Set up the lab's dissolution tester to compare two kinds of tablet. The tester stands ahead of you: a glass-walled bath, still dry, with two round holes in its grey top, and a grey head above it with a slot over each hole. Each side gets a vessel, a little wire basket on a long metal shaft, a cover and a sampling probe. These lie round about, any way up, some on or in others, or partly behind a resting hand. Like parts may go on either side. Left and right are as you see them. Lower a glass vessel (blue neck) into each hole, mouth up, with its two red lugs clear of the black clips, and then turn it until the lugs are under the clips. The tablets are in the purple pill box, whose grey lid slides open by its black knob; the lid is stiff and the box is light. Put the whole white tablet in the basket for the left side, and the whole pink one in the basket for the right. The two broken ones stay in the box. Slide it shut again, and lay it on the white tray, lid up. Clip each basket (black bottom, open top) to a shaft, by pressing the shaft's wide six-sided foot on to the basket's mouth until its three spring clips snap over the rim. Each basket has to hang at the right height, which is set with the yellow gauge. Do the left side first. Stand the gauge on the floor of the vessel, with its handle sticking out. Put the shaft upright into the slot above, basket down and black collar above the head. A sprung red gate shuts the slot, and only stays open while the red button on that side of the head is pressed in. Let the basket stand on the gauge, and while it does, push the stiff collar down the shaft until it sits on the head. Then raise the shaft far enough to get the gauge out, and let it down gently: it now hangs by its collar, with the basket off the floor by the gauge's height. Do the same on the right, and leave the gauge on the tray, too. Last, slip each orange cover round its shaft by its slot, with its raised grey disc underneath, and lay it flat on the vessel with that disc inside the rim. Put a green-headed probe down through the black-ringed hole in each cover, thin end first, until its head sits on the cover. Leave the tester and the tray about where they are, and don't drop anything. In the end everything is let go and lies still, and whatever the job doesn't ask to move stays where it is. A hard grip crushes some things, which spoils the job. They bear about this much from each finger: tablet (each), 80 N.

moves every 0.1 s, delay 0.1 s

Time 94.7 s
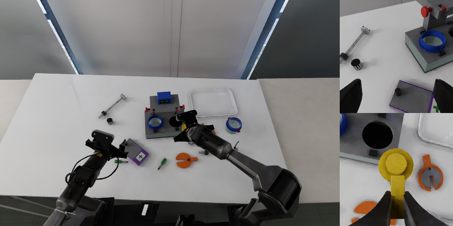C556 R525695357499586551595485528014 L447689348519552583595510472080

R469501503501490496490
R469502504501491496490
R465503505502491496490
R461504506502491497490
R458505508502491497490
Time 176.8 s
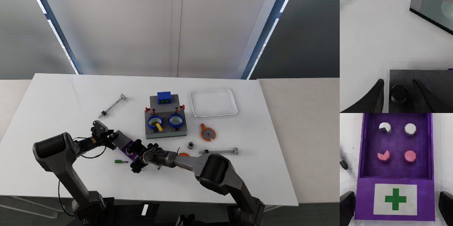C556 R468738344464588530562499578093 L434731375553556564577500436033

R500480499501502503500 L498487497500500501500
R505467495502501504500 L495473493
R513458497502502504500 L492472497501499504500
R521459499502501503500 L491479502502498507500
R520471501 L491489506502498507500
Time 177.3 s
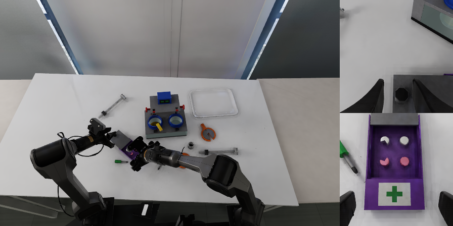C556 R469728344460586533565501576093 L432723375550556566578503438033

R524475505502502501500 L490492510502497508500
R528475506502502502500 L489492513503496509500
R532473507503503503500 L489491516504496510500
R534471507503503503500 L486488519505495511496
R533471506504503504500 L484486521506494512500
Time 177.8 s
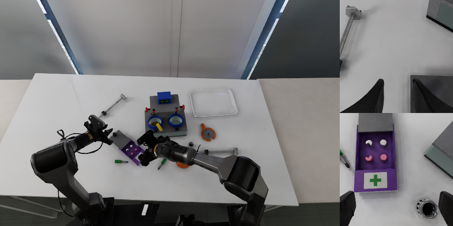C556 R480716346459583537568502573093 L428721378540560570581513443033

R533471505504502505500 L483485521506493513500
R534473504504502505500 L483483521506492513500
R535475503505502505500 L483481521505491514500
R536476502505503504500 L482479521505491514500
R537477499505503504500 L484478519504490514500
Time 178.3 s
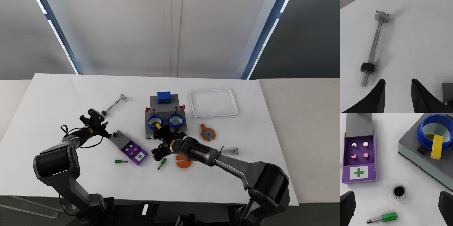C556 R495705348456579543572503569093 L421716386522561577583530453031

R538478498505503504500 L485477516503489514500
R538480497506503505500 L487477515502489513500
R539482495506503505500 L492480509499489511494
R539484494507504504500 L498484504496489510494
R539485493507504504500 L503486500493488508500
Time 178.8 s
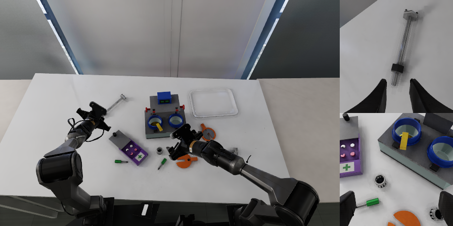C556 R512696346454573551576503565093 L417709391499562579582545465027

R539488491507504504500 L512494493490491505500
R540491489508504504500 L518500488488493502500
R526495492506502502500 L516502490490497500500
R526495492506503502500 L519504489489499499500
R530497490507504503500 L525507486489501498500
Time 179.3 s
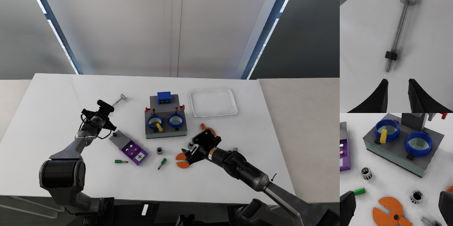C556 R527693342455567559580502560093 L422710387487572568583545468025

R537499486508505503500 L532510482487502498500
R539501485508505503500 L535512479486503497500
R525500490506503502500 L535513478486504496500
R511499495504501501500 L535513478486505496500
R501498499 L535513477486505495500
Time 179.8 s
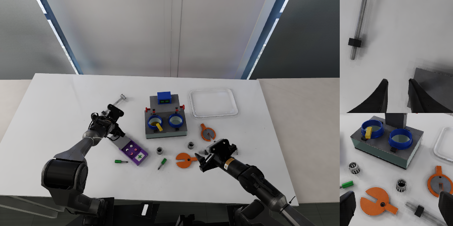C556 R540693336457560567584500554093 L434716378492585552584535457025

L525507485491504497500
L525508484491505496500
L528510482489506496500
L533513477487507495500
L525510483490505497500
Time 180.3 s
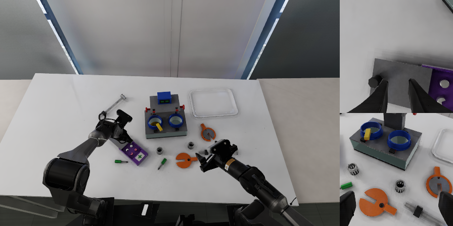C556 R541692337457559568585500553093 L445721369500592538583522448025

L524511482490505497500
L524511481490506497500
L525511480490506496500
L522510482491506496500
L516508486493505497500
